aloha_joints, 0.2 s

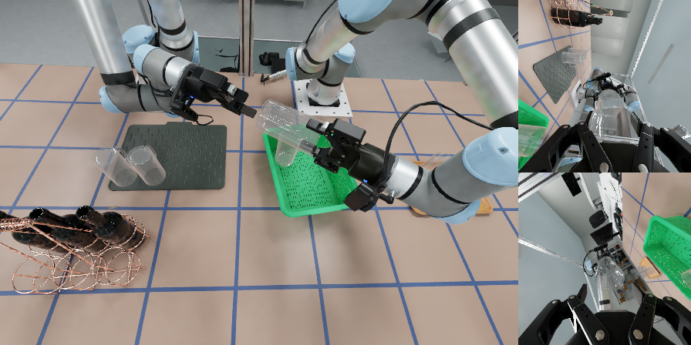R joints 97 -72 133 -243 -38 116, 441 31 353, 52 85 0, -39 24 -89, 88. L joints -78 -126 -65 -168 43 84, 515 148 351, -52 -85 0, 9 -5 99, 75. Camera 819 22 710, -50 6 -86, 2 100 6
[-1.362, -2.199, -1.140, -2.928, 0.749, 1.458, 0.86, 1.691, -1.253, 2.328, -4.234, -0.666, 2.016, 1.00]

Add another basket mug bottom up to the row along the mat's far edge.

[-1.362, -2.199, -1.140, -2.926, 0.749, 1.455, 0.40, 1.711, -1.232, 2.308, -4.234, -0.686, 2.014, 1.00]
